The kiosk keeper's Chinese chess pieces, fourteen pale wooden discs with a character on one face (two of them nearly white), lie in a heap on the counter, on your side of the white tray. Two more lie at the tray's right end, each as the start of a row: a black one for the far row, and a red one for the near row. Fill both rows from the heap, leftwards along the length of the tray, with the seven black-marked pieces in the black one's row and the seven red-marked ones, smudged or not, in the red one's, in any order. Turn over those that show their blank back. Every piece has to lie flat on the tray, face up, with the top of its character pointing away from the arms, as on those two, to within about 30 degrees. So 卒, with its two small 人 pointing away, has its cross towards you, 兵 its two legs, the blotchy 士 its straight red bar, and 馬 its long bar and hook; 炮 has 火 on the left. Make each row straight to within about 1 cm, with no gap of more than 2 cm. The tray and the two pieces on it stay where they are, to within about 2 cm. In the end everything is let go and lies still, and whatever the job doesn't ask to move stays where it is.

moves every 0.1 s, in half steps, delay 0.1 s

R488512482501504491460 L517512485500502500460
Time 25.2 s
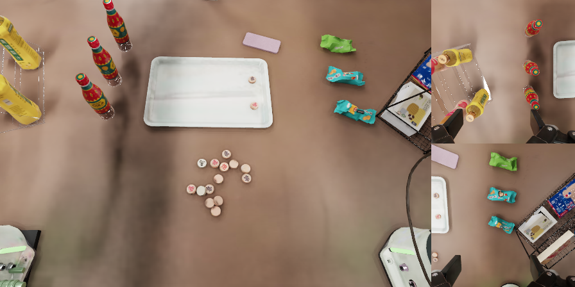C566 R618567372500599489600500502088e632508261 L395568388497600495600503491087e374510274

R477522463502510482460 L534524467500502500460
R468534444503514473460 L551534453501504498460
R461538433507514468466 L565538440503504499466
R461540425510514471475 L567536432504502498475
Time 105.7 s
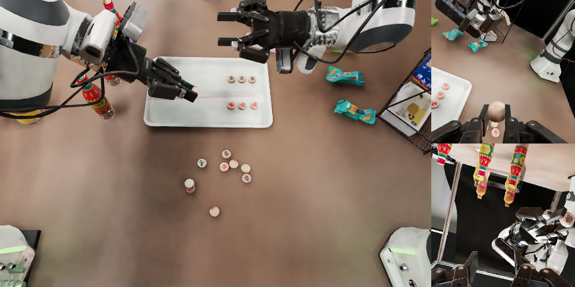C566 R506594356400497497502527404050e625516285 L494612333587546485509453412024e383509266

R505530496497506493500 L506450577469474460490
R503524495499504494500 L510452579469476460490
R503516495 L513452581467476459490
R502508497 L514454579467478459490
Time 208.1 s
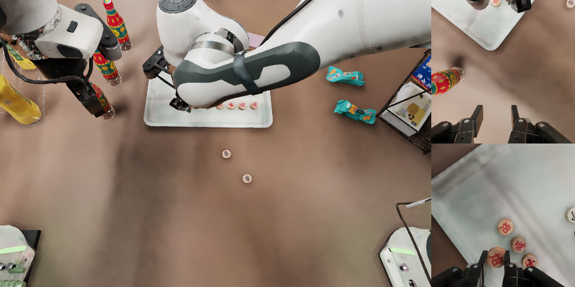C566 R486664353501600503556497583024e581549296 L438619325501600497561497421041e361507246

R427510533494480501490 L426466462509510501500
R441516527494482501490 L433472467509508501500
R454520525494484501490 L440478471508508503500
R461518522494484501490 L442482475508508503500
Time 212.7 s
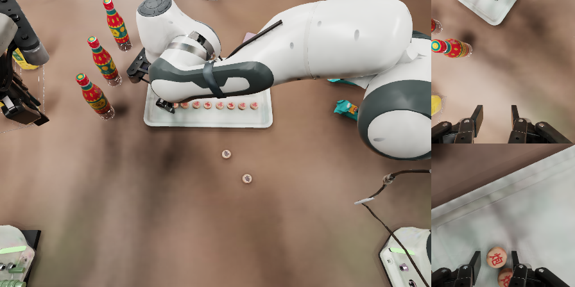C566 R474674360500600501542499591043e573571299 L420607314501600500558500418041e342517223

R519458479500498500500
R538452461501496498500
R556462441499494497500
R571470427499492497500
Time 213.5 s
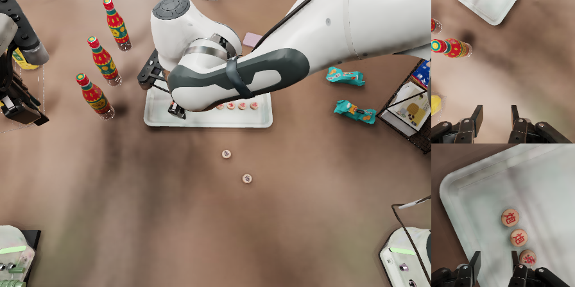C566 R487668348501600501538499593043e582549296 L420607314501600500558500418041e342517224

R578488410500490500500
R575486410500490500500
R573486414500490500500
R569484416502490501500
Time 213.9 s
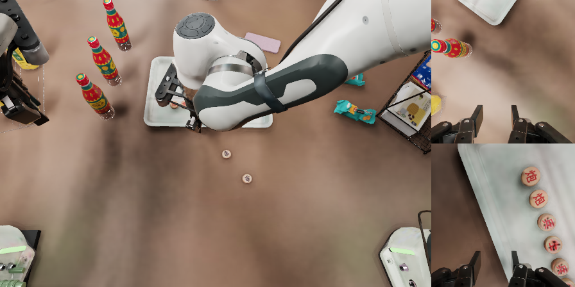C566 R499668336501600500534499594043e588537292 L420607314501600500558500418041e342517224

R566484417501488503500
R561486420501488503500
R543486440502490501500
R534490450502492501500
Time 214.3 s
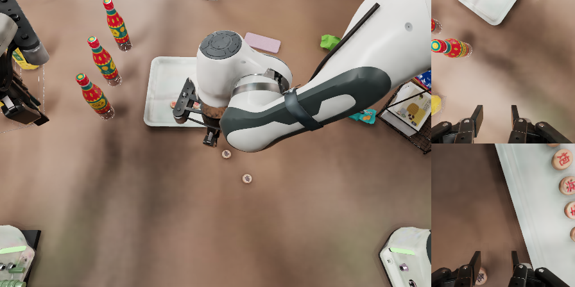C566 R509668326502600500531500595043e593530288 L420607314501600500558500418041e342517224

R523492458501492503500
R517496461501492503500
R512498465501492503500
R502494472502492504500
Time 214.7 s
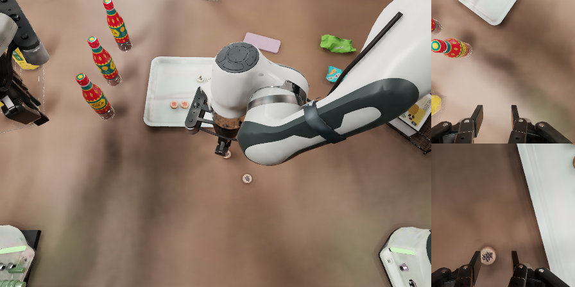C566 R515669321502600500530499595043e596526285 L420607314501600500558500418041e342517224

R492498480502492504500
R487502487502494504500
R485506490501494503500
R483508493501494503500
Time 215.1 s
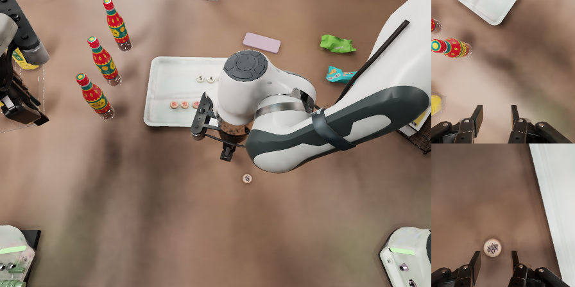C566 R517670318502600500529500596043e597525284 L420607314501600500558500418041e342517224

R482510495502494504500
R479510495503494502500
R478508497503494502500
R476506500503492502500
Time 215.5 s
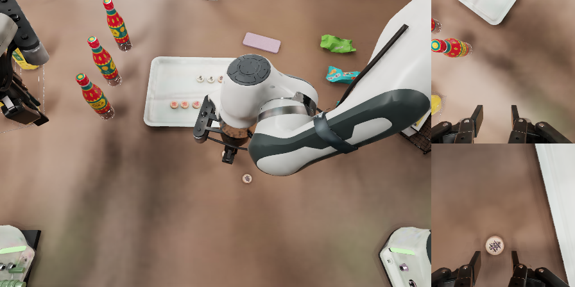C566 R518671317501600499530500596043e597525284 L419607314501600500558500418041e342517224

R473504504503492502500
R473504504503492502500
R473504504503492502500
R473504504503492502500
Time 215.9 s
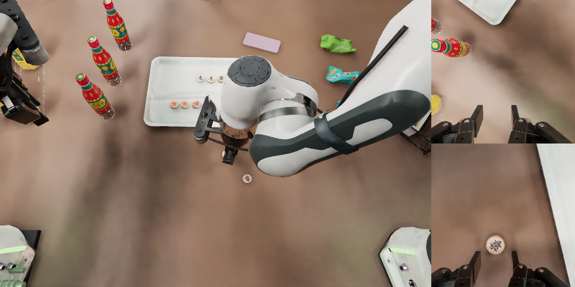C566 R518671317501600500529500596043e597525284 L419607314501600500558500418041e342517224

R474504502
R477502502
R481502499
R487502501
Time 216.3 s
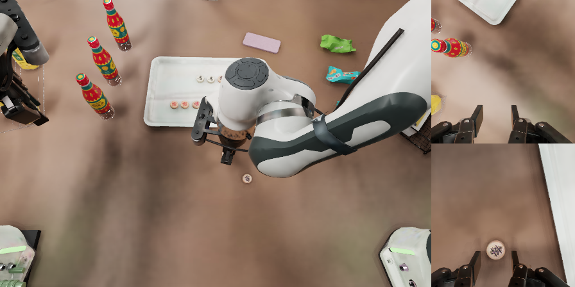C566 R516672317500600501526499597043e596526285 L419607314501600500558500418041e342517224

R494500501
hold
R504498501
R506498499
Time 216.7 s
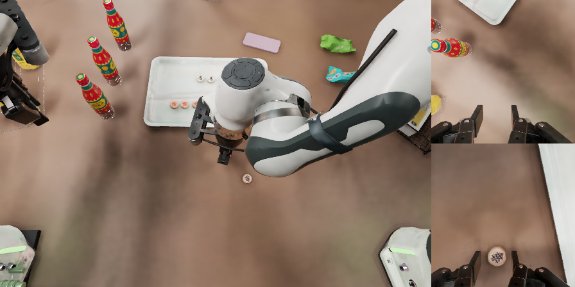C566 R514672318500600501526499597043e596527285 L419607314501600500558500418041e342517224

R506498499
R506498499
R506498499
R506498499
R506498499
R506498499
R503496499
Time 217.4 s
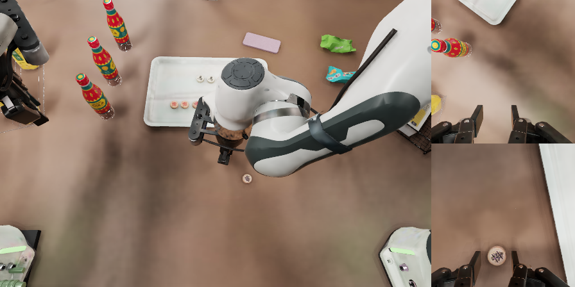C566 R515672318500600501526499597043e595527286 L419607314501600500558500418041e342517224

R503496499
R503496499
R503510499
R504524501
R503524499
R503522499
R501518503
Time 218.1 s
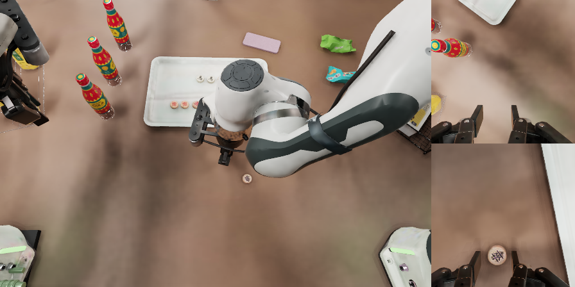C566 R515673317501600501526499597043e595527286 L419607314501600500558500418041e342517224

R499514504
R498512506 L521516495500514500500
R498512506 L539532492500528500500
R497510505 L560548490500542500500
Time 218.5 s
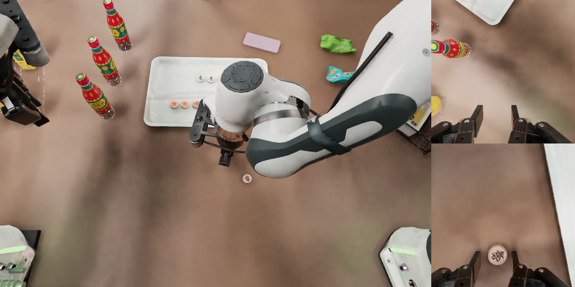C566 R516674317502600500526499597043e595527286 L420608313500600500555499416041e342516225

R493508503 L572560493503548499500
R493506500501500503460 L577568494503552499500
R494502498501500503460 L578570492503554499500
R496500499500500500461 L579568493503554499500
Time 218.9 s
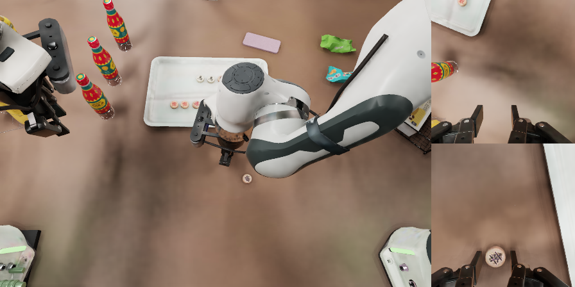C566 R516675318501600501526499596035e595528287 L430614311500600499533499406041e345513232

R497498501500500500470 L579566493501554498500
R500500500500500500477 L582564493501554498500
R500500500500500500477 L584560494501554498500
R504484498500502500477 L587558496503554499500
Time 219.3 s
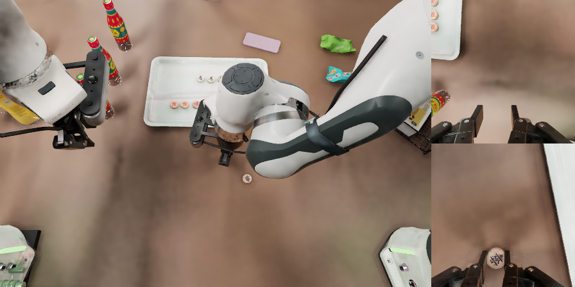C566 R515675317500600501526499597024e594528286 L442624308500600499502499400041e354509242

R508468496 L589558497503554499500
R512452515500506500490 L590558495503556499500
R519436532500510500490 L592556497501556498500
R522440556500514500490 L592556497501556498500
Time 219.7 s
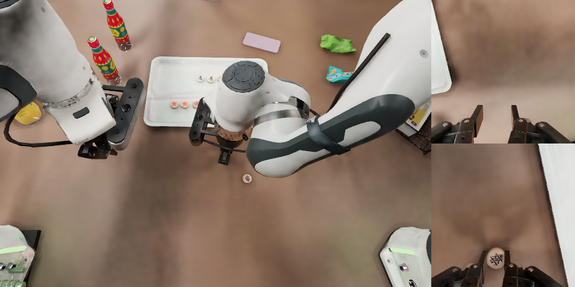C566 R515673319499600502527498596024e595527286 L451631307499600499477499403041e364507249

R529448572500514500490 L592554497501554498500
R525464582498514499490 L594554496501554498500
R522476585497514498490 L595554494499554497500
R511484584496512499490 L595552494499554497500
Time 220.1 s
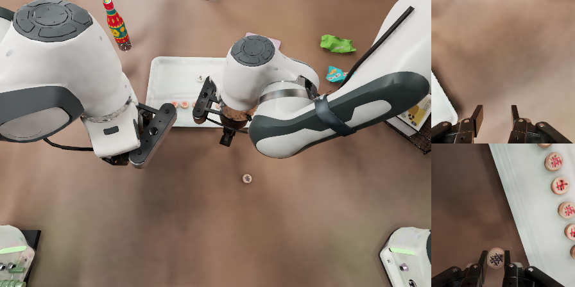C566 R517666332498600505536496593024e599526287 L465638305499600500448499415041e378507256

R498490585494512501490 L595550494499556497500
R485496584494512501490 L597548495499556497500
R476498583493512500490 L598548494499556497500
R462500581493512500490 L600546495501554496500
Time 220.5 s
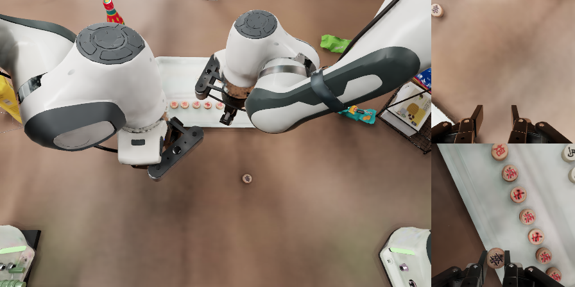C566 R517665346497600507543495590024e598528290 L477645304498600499426498433041e390510262

R455500578493512500490 L600546495501554496500
R446502577493512503490 L600544495501554496500
R441502574493514503490 L600544498501556496500
R434504569493516503490 L602542499501556496500
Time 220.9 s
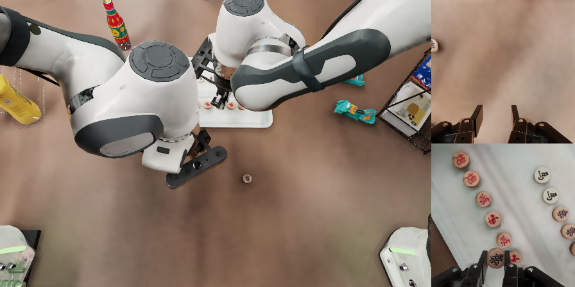C566 R512664357496600508548495588024e596534295 L488650302498600499412498452041e400514266

R428504567494516501490 L601542500502556497500
R423502564494516501490 L600542502502556497500
R421502563494516501490 L598542501502558497500
R420504565493518503490 L597542500501558498500
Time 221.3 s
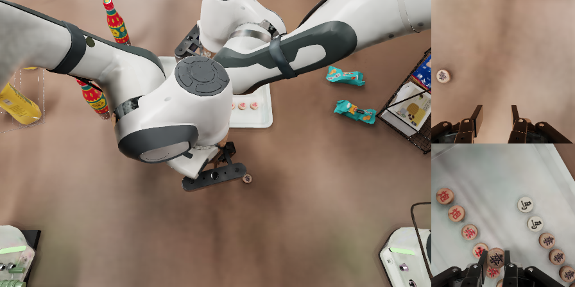C566 R502664368495599509554495584024e591542299 L501655301499600499402499478041e410520270

R420506565493518503490 L597542500501556498500e571560526
R421510567493518503490 L594544500500556500500
R425512565493516503490 L589542500502554501500
R442512550493512503490 L568532503502540501500
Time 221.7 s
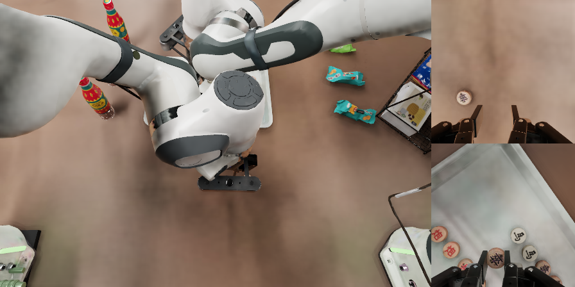C566 R491664378495599510561495579024e584555302 L515662299500600499401500510041e421528273

R455520542493510503490 L561528503502536501500
R467524535493510503490 L553524504500532500500
R473524533493510503490 L548520504501530498500
R479522527493510503490 L544518503501526498500
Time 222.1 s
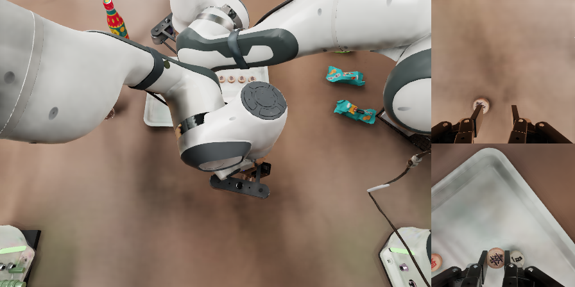C566 R486667384494599511565496576024e580566304 L523667299499600499404500526041e427534275

R485514519493506503490 L531512504501520498500
R493512510493504503490 L522510503502514501500
R499512504492504502490 L517510504502512501500
R504512501492502502490 L515510503500510500500
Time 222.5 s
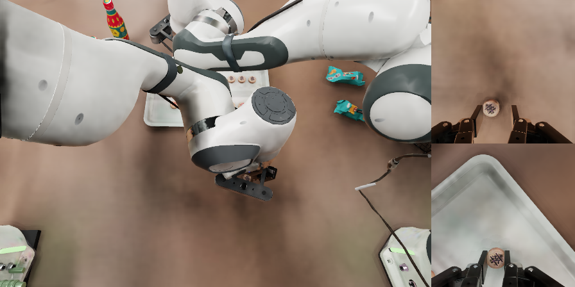C566 R484670386494599511566496575024e578572305 L526669299499600499406499533041e429538276

R508512498492502502490 L513512502501510498500
R511514498492502502490 L512512503501508498500
R510512499493502503490 L512512503501508498500
R508508498493502503490 L512506503501506498500
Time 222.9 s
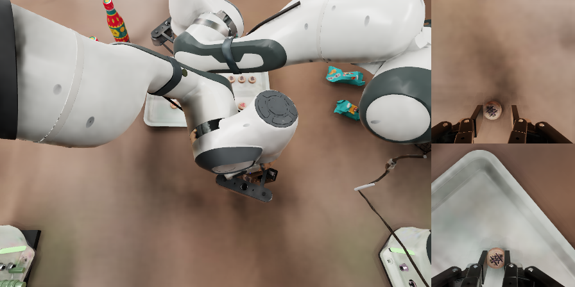C566 R485672387494599511566496575024e578573305 L526672299498600499407499537041e431540277

R506504499493502503490 L512502503
R503500499493502503490 L511498502
R503500499493502503490 L511496502
R503498499493502503490 L508494503
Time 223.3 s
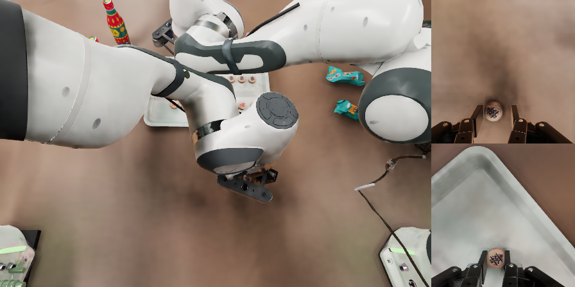C566 R485673387495599510566496575024e578573305 L527673299498600499407499537041e431541277

R503498499493502503490 L508494503
R503498499495500504490 L506496502
L503498502
hold
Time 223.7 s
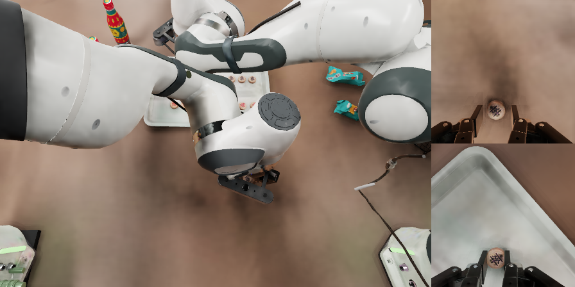C566 R486673387494599509568498574024e578573305 L528672299499600500408499539041e431541277

hold
hold
R498498496
R499498497
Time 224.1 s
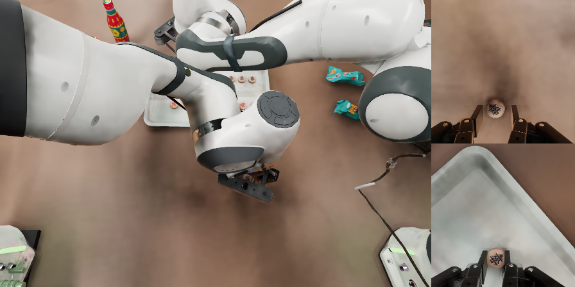C566 R486673387493599508567498574024e578573306 L528672300499600499408499539041e431541278

hold
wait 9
R498504496 L503514499
R496508495 L506528502
R498508496 L506526502
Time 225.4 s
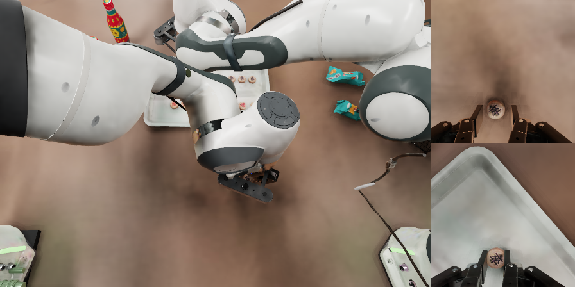C566 R485673387493599508567499575024e579573306 L528673299499600499408499539041e431541278

R498508496 L506520502
R499508497 L506510502
R499508497 L505502503
R498508499 L503500502
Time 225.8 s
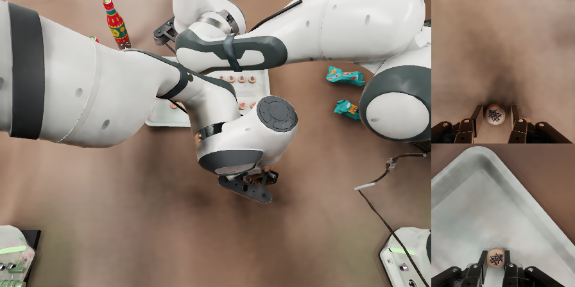C566 R485673386493599508567499575024e578573306 L528675299499600499408499539041e432543278

R498506499
R497506501501500498518
R497504501501500498518
R499504502501502498518 L500502500500500500460
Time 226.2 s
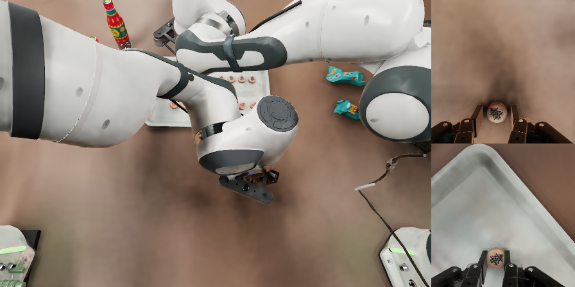C566 R485674386493599507566499575032e578574306 L529675299499600499408500538041e432543278

R499500504501502498510 L500502500500500500460
R507486504 L500500500500500500461
R512472501 L500500500500500500471
R536460490 L497500501500500500476
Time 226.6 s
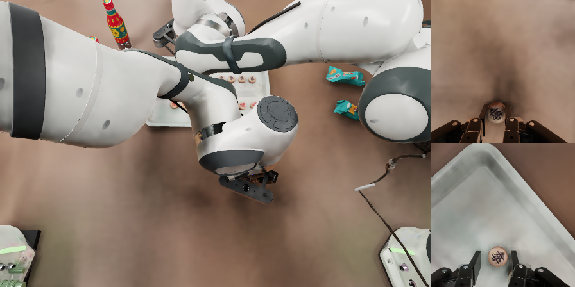C566 R485674385493599507566499575042e579572306 L529675299499600499408500539024e432543278

R559450480 L497502501500500500476
R582450468499502497500 L493486500500500500476
R599452461 L489470498
R608456450498502496500 L467458509500484500490
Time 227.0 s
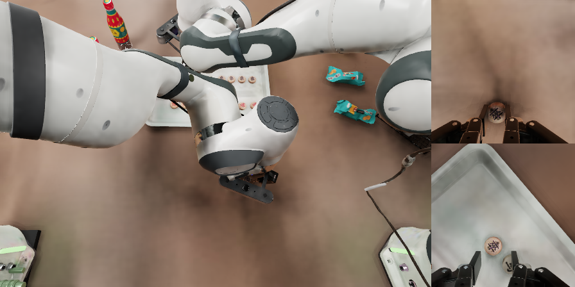C566 R490669385493599507566499575042e581565305 L529675299499600499408500539024e432543278

R611460442 L445446521500470500490
R612462438 L420446533500458500490
R611464435497500498500 L403452536499452502490
R610466434 L393460537497448501490
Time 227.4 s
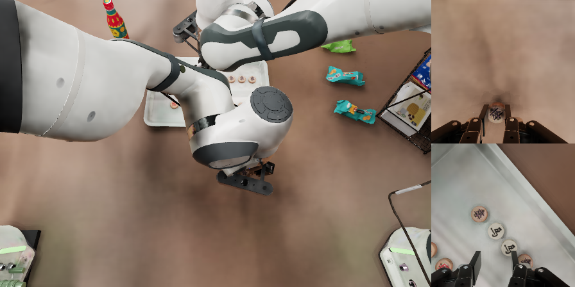C566 R503665381495600507567498574042e588551304 L525671304499600501403499525024e429539278

R607466434 L391468537496448499490
R604466435 L392474536497446498490
R602466434496498502500 L392476536497446498490
R603466432 L394478532497446498490
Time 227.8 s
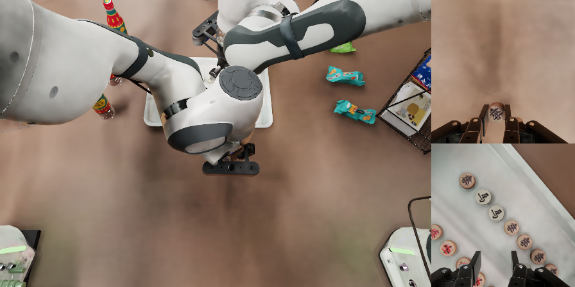C566 R516662375497600506567497574042e595539300 L512669312499600501400499499024e423532278

R601466433 L397478532496448499490
R599466432 L397478532497448498490
R597466431499498502500 L398478533497448498490
R594466428 L400480534497446498490e440460503
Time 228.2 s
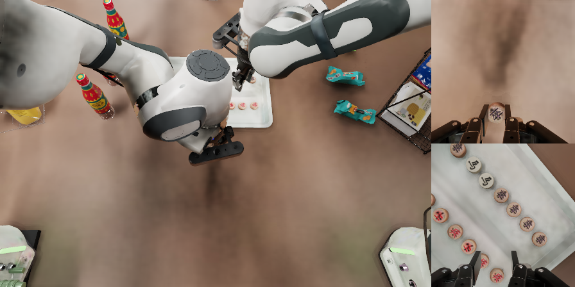C566 R531659369498600504567498574042e603529294 L498668322499600502405499469024e417527278

R592464427 L402482535495446497490e442462504
R589462425498500503500 L403482536495446497490
R589462422 L407484538497448498490
R584460422 L411484539497448498490
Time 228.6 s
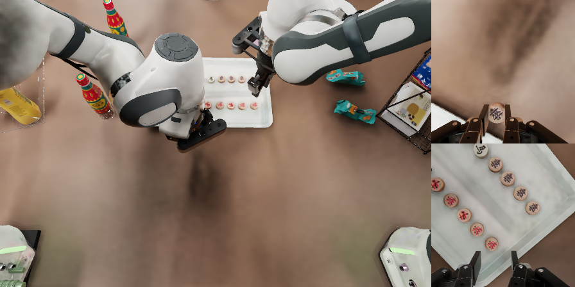C566 R543656361499600503567499574042e609521287 L485667331499600501417500445024e412524280

R582458421501498503500 L416484540497448498490
R579458415 L420484543497448498490
R575456413 L424484548498446496490
R570456410502498501500 L430486554496446495490
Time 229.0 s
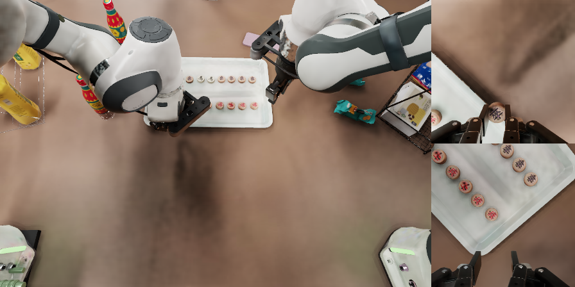C566 R552652353499600501567499574042e614515279 L475667339498600501432500427024e409523281

R567454408 L438486557496446495490
R563454407 L446488562495448497490
R560452403503500499500 L459488569497448498490
R556452403 L476488575497448498490
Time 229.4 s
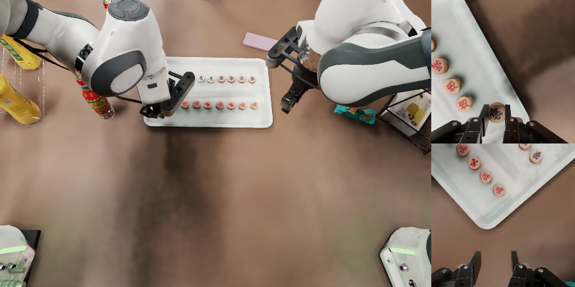C566 R559646340499600501567500574042e620510265 L465665352499600502456502410024e407523284

R554452399499500497500 L488494579494446498490
R546452396 L504500580493446500490
R539452396 L515506582491448499490
R532456406 L523510583491448499490e525550553
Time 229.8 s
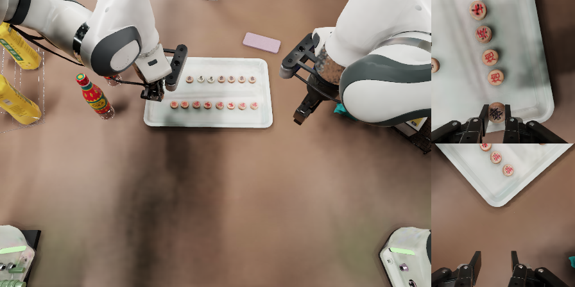C566 R564640328500600500567500574042e625507251 L464663366500600503482503402024e408526288

R528462415 L530512585491448499490
R526474440 L532516584491446499490
R524484461 L536518579491450499490
R521494476 L530518556491462499490
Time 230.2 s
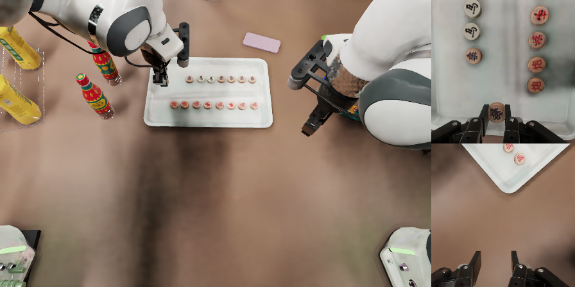C566 R565635319500600501567499575042e630507241 L468663379500600504508504400024e412532293

R517498482 L529524543491466499490
R514500486 L526528532491470499490
R512500486 L525528527491472499490
R511500488 L523528523491476499490
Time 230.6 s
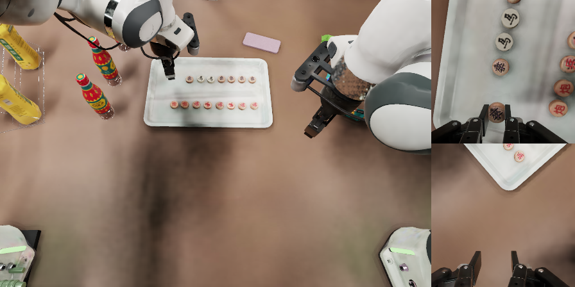C566 R566635318500600501567499574042e631507239 L472666386500600504523504403024e416539297

R510498492 L515520513491482499490
R507498497 L513518506491490499490
R504498501 L511518498491494499490
R502500504 L511518495491496499490
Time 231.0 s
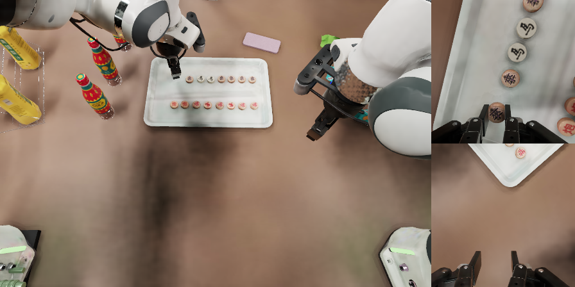C566 R567635317500600501567499574042e631507237 L474669389499600504529504404024e418543299

L510518492491496499490
L511520491491496499490
L512520489491496499490
L511514488491450496490
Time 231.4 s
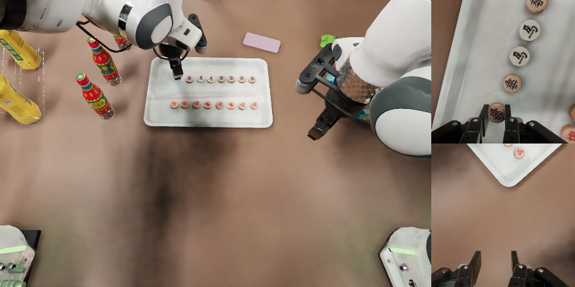C566 R567635317500600501567499574042e632507236 L475672389499600504529504404024e420545300

L509510487491404496490
L503504488492418497490
L502502489494450498490
L501502488491476499490
